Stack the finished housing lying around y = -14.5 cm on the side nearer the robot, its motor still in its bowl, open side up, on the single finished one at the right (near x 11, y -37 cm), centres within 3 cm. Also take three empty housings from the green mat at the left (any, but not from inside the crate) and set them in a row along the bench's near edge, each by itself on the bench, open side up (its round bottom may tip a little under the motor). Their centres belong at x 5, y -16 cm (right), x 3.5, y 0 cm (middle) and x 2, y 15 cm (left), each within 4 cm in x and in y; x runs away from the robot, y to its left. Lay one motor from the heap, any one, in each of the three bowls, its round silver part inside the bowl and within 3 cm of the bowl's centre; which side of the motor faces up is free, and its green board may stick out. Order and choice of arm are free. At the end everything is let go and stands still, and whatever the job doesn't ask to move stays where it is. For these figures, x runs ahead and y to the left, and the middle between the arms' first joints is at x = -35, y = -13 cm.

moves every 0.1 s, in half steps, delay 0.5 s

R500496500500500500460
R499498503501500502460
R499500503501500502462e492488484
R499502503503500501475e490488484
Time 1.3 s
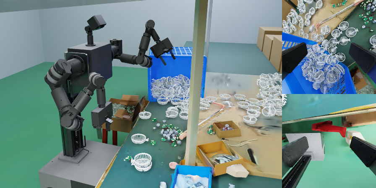C520 R451686588502600501464502407086e408658573 L558623759551583479422535448086e502617749

R498504501501502502490
R497504503
R497504503
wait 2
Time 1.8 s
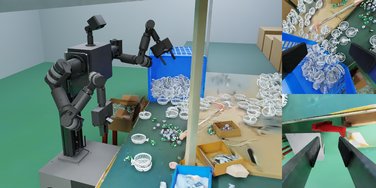C520 R451685588501600501464501407032e408657572 L558623759551583479422535448086e502617749

R506502506501498497500e501502502
R526510525503496497500e510504509
R551524547504494494500e524506519
R577534570505492492500e534508528
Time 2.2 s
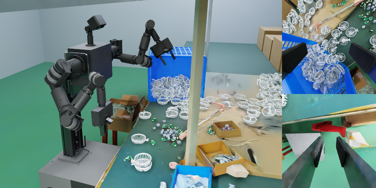C520 R451685588501600501464501407027e408657571 L558623759551583479422535448086e502617749

R595540591506488487500e542508538
R606544610505484483500e547510549
R612546627503480480500e553508557
R618544642502476476500e553506564
R615540654501474472500e553504570
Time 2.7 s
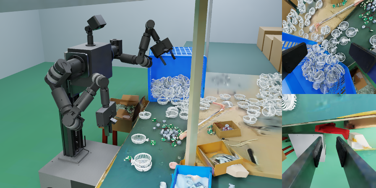C520 R459689596504600503467505406027e411658574 L558623759551583479422535448086e502617749

R608532663497470467500e551500575
R598522671496466465500e548498578
R584510674495462463500e541494579
R569500671495460463500e534492575
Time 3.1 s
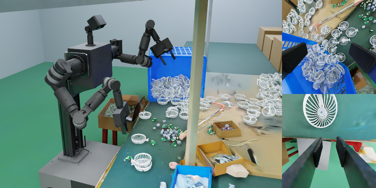C520 R482698620517598508481511403027e421659585 L558623759551583479422535448086e502617749

R552494660496462465500e527492569
R536488645497466467500e520490561
R521486622496470472500e516492550
R512488591497476480500e512492538
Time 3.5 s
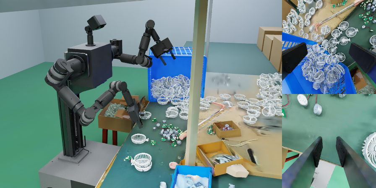C520 R505704655538592512507511401027e431659600 L558623759551583479422535448086e502617749

R505492554498486490500e506496523
R501498521e501498508
R499500504
hold
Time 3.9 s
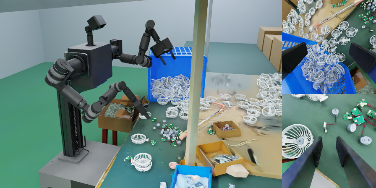C520 R515703687555581522534502406027e437658614 L558623759551583479422535448086e502617749

hold
hold
R497506503
R493512505501500497500
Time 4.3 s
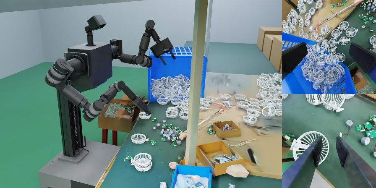C520 R516701696558577526542498409027e438657619 L558623759551583479422535448086e502617749

R494522502
R497530499
R500528500e504496494
R500516500e510490492
R502508499
R500510500
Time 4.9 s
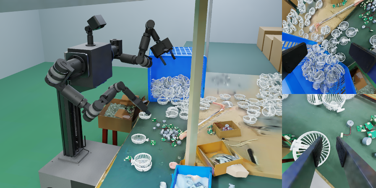C520 R516703697559576526543498410027e438657619 L558623759551583479422535448086e502617749

R500508500500500500495
R500502500500500500495
R500500500501500502492
R500502500501500502492
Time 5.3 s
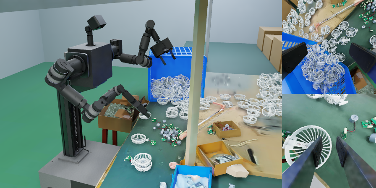C520 R516707697559576527543498410026e437657618 L558623759551583479422535448086e502617749

R500500500500500500492
R500500500500500500493
R500500500500500500494
R498500501500500500495
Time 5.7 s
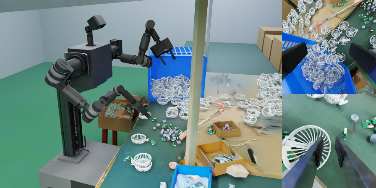C520 R516708697559576527543498410021e437657617 L558623759551583479422535448086e502617749

R500500500500500500495
R500500500500500500495
R500500500500500500495
R500500500500500500495
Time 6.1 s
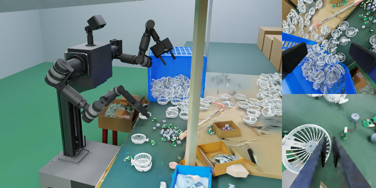C520 R516709697559576527543498410009e437657617 L558623759551583479422535448086e502617749

R500500500500500500506
R500488500
R500476500
R500472500
R500472500e518480491
R500470500e520476491
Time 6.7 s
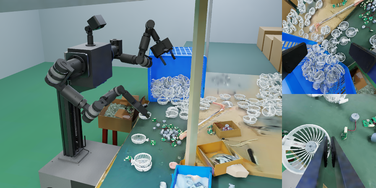C520 R516709697559576527543498410006e437657617 L558623759551583479422535448086e502617749

R500470500
R502472499
R502480499
R500490500
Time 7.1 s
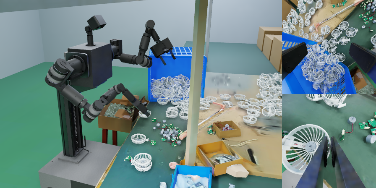C520 R516704697559576527542499409006e439656617 L558623759551583479422535448086e502617749

hold
hold
hold
R501500485500506500500e494506496
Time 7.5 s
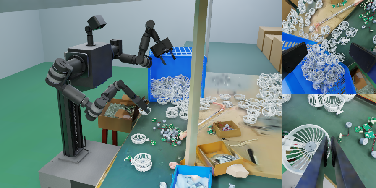C520 R516699697559576526542499409006e441652616 L558623759551583479422535448086e502617749

R503500444503520501500e479522484
R501500387503538503500e461540468
R495500329503556503500e441552455
R480502286501570502500e424558449
R456504256499578503500e413556449
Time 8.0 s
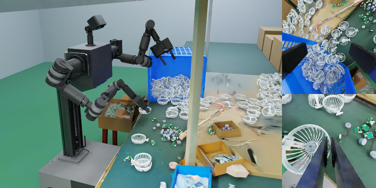C520 R516698696559576526542498409006e441653615 L558623759551583479422535448086e502617749

R433502250498578501500e408548451
R416500269496574501500e412538457
R417498318496560501500e431526470
R441498391496536501500e457514482
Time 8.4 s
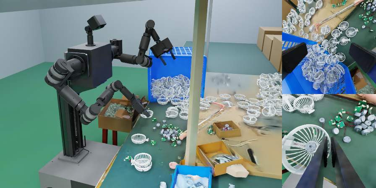C520 R515697669564576508510501401006e432661609 L558623759551583479422535448086e502617749

R477500460498514501500e483504494
R495500493
hold
hold
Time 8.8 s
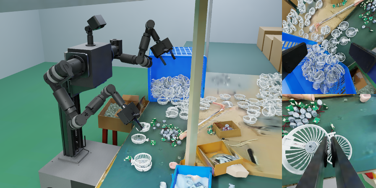C520 R501696619558577472457500410006e415670599 L558623759551583479422535448086e502617749

hold
R495510498
R490520495
R489518493
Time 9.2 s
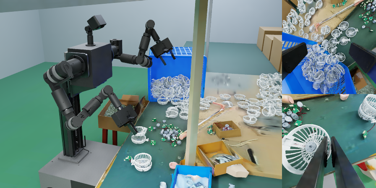C520 R495696610554576465447498415006e410671597 L558623759551583479422535448086e502617749

R495514498
R497516499
R500514500e484508508
R500512500e484508510
R499506503501500497521
R498502501500500500521
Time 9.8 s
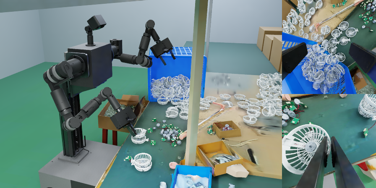C520 R494699609554576465447499415006e408672597 L558623759551583479422535448086e502617749

R499502498500500500506
hold
hold
hold
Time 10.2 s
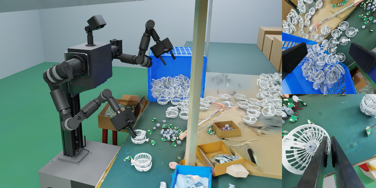C520 R494702609554576465447499415013e405673598 L558623759551583479422535448086e502617749

R500488500
R500476500
R500472500
R500476500
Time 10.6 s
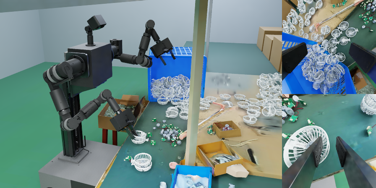C520 R494702609555576465447499415026e405673598 L558623759551583479422535448086e502617749

R500474500500500500511
R500472500500500500511
R502472499e513502519
R503472501e512502521
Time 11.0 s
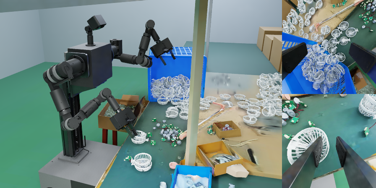C520 R493699609555576465447499415026e406673598 L558623759551583479422535448086e502617749

R501472502
R500476500
R500488500
hold
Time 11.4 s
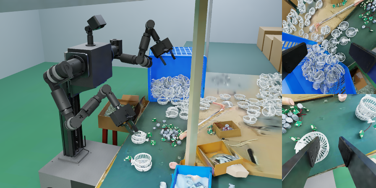C520 R493693609555576465447499415037e409672599 L558623759551583479422535448086e502617749

hold
hold
L500498500500500500460
L500494500500500500460
